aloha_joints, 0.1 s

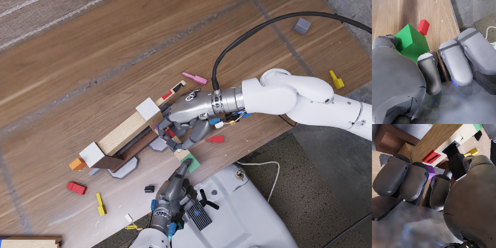R joints -30 -51 -44 -104 -1 9 33, 473 -13 147, -37 67 -64, -93 -32 20, 21, tips -21 -149 233, -17 -174 233, -4 -138 138, 19 -142 130, 32 -145 124. L joints 54 46 33 -123 -105 35 47, 408 -25 95, 28 -96 -3, -7 1 -100, 38, tips -50 144 230, -49 191 231, -18 138 131, 4 142 127, 22 144 123. Camera 386 2 768, 18 -11 -98, -54 -84 0
[0.946, 0.796, 0.572, -2.150, -1.840, 0.614, 0.816, 0.41, -0.050, 0.144, 0.230, -0.049, 0.191, 0.231, -0.018, 0.138, 0.131, 0.004, 0.142, 0.127, 0.022, 0.144, 0.123, -0.518, -0.886, -0.760, -1.823, -0.017, 0.165, 0.569, 0.22, -0.021, -0.149, 0.233, -0.017, -0.174, 0.233, -0.004, -0.138, 0.138, 0.019, -0.142, 0.130, 0.032, -0.145, 0.124]

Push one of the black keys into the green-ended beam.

[0.946, 0.796, 0.572, -2.150, -1.840, 0.614, 0.816, 0.00, -0.051, 0.143, 0.230, -0.049, 0.190, 0.231, -0.018, 0.138, 0.131, 0.004, 0.142, 0.127, 0.022, 0.145, 0.123, -0.519, -0.885, -0.764, -1.816, -0.021, 0.166, 0.570, 0.00, -0.021, -0.149, 0.233, -0.018, -0.175, 0.233, -0.004, -0.138, 0.138, 0.019, -0.142, 0.130, 0.032, -0.145, 0.124]
